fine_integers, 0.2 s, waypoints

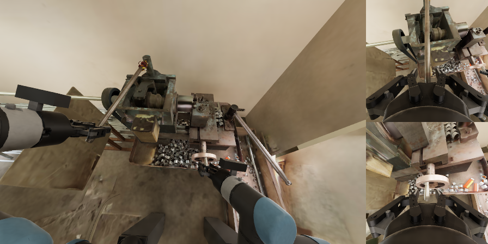R 382 -60 275, 53 32 -79, 1 -93 -38, 48. L 436 327 477, 49 -9 -87, -18 -98 0, 52. Camera 280 41 800, 52 3 -85, 7 -100 1
38241,-5992,27470,-26587,1396,-7590,4763,43577,32655,47698,29835,-2700,7951,5202

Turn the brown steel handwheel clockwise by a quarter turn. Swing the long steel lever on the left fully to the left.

38241,-5992,27470,-26587,1396,-7590,1956,43579,32648,47697,29831,-2702,7964,1905
